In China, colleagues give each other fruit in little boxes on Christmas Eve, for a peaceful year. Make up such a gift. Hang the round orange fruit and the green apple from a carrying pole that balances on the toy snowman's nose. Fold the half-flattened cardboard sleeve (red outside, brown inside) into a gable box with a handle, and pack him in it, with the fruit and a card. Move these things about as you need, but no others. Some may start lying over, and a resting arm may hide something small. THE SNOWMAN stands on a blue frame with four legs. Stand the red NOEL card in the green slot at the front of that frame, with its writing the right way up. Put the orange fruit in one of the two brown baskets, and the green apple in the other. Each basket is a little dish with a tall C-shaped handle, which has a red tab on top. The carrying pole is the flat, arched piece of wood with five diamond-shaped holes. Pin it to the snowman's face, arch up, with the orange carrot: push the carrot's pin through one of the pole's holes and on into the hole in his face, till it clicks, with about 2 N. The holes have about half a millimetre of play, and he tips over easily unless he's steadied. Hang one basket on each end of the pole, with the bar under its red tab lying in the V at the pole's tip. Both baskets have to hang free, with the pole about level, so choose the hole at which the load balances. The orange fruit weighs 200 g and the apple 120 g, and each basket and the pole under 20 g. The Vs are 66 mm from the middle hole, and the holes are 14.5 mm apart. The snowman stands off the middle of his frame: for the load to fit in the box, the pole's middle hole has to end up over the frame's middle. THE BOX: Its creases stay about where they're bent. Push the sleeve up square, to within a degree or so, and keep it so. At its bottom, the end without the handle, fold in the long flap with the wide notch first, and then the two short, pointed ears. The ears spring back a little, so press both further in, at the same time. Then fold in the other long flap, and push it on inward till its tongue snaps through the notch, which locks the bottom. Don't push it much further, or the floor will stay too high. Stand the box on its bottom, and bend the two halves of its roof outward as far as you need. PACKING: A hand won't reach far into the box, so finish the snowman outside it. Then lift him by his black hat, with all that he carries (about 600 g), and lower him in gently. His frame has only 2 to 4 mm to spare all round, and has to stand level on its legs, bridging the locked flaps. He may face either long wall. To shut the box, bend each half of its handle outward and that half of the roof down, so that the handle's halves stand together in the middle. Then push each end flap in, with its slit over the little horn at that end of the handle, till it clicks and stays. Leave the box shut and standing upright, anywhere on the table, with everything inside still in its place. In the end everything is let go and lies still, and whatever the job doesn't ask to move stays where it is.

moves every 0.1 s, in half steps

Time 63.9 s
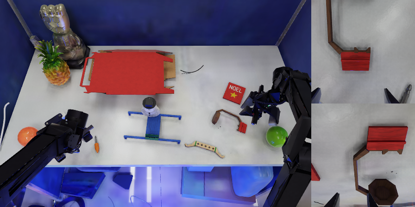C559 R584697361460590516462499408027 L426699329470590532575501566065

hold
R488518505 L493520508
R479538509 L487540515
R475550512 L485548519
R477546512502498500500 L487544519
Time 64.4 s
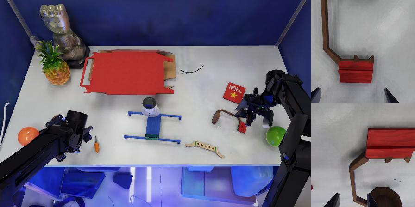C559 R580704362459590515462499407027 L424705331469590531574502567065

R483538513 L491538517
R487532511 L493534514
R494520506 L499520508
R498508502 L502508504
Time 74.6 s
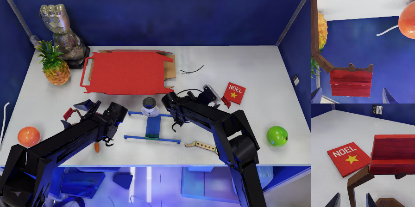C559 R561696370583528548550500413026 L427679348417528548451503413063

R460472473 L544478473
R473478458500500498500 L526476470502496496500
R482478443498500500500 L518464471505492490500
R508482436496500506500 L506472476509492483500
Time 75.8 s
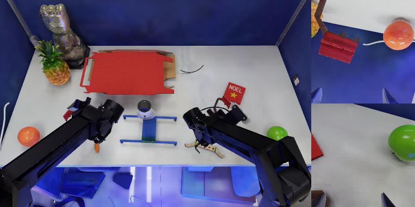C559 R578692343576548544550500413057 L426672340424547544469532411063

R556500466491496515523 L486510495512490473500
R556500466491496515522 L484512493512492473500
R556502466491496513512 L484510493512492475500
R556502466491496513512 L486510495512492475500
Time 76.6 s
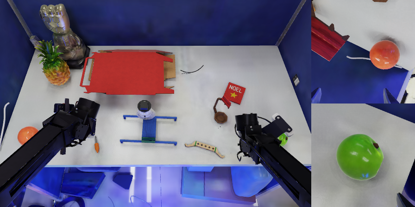C559 R602692330565567536549500413088 L418675336436564543494551414066

R547500509493494514500 L488510497512492475500
R517496511498494506500 L488510497512492473500
R499496510500494502500 L484514495516490467500
R497496508 L478514495519488463506
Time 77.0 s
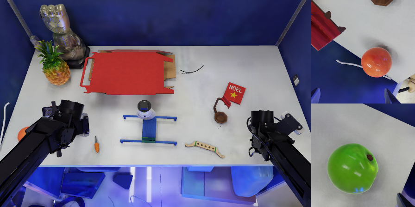C559 R607692330561571535551499414088 L414677334445571545509558419068

R498498506 L480514497519488461506
R498498504 L482512497519488459506
L482512497519488459500
L482512497519488461505
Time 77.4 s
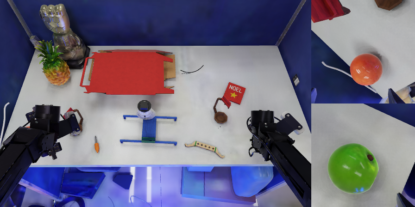C559 R607692330561571536551499414088 L408679332458577548531562428075

L482514499519488461500
L484512499521488461505
L484510499521488461500
L482508501521490461505
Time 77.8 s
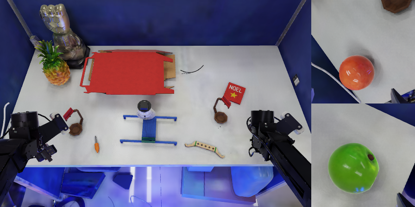C559 R607692330561571536551499414088 L403682330471579554551560439081

L482508501521490459500
L484508501521490459505
L484508501521490459500
L484506499521490461500
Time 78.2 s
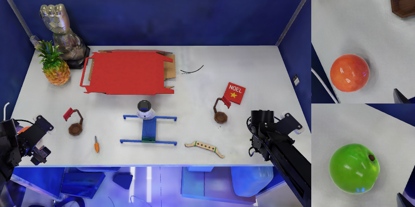C559 R607692331561571536552500414088 L398684328484578560570552451085

L484506499521490461500
L484504501521490459500
L482504501521490459500
L484506501521492459500
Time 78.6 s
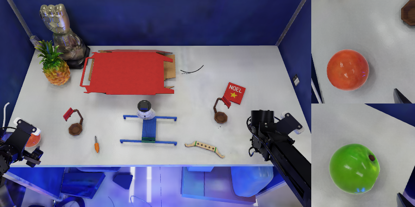C559 R607692331561571536552500414088 L393685326494574567583541462085

L484508501521492461500
L484508501523492461500
L482506501523490461500
L482508501523490459500
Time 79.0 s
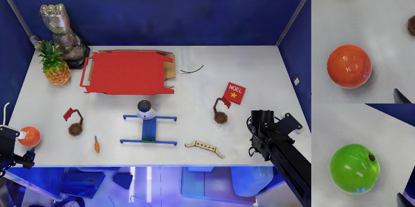C559 R607692331561571536552500414088 L387689324504564576595522476085

L482508501521492461500
L492504501516498473500
L498504504513500483500
L500510504511500485500
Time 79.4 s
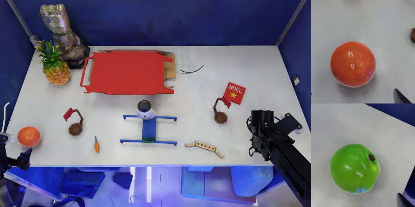C559 R607692331561571536552500414088 L384691323509557581598510482085

L498512504509500485500
L500508504509500487500
L502508504509500489500
L500508502509500489500
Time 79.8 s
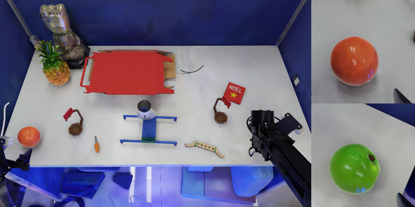C559 R607692331561571536552500414088 L383694323510554583599504485085

L500508502509502489500
L502504504509502491500
L506500504507504492500
L506496504504504494500
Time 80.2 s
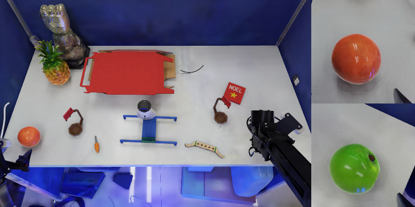C559 R607692331561571536552500414088 L382696323511552585599501486085

L506496504504504496500
L506496504504504496500
L506496504504504496500
L506496504504504496500
L506496504504504496500
L506496504502504496500
L508496505502504496500
L508496505502504496500
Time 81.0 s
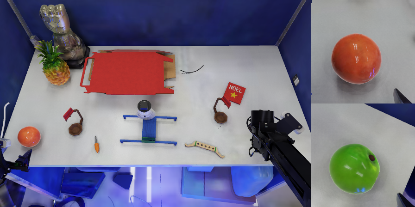C559 R607692331561571536552500414088 L382696323511552585599501486085

L506496504504504496500
L506496504504504496500
L506494504504504496500
R515520511 L508508527504504496500
R531538522 L511520549504504496500
R536546525 L510524561
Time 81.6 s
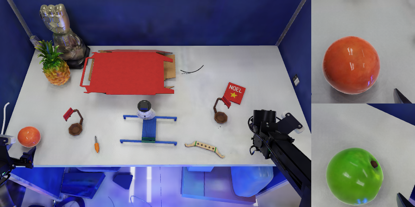C559 R610696333561571536551500414088 L384699328514552584599499485085

R534542524 L504520560
R532540524 L504520556
R531540522 L504520552
R517524513500498500460 L504510534504500498460
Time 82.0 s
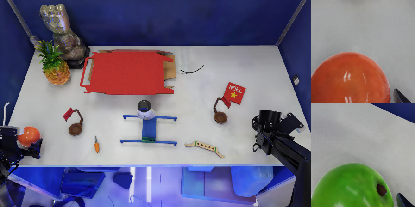C559 R616703337561571536551500414088 L385704337513552584599500485085

R506508504502500500460 L501500516504500498460
R500502500500500500460 L502496506504502498460
R502502500500500500460 L502496506504502498460
R502502500500500500460 L502494506504502500460
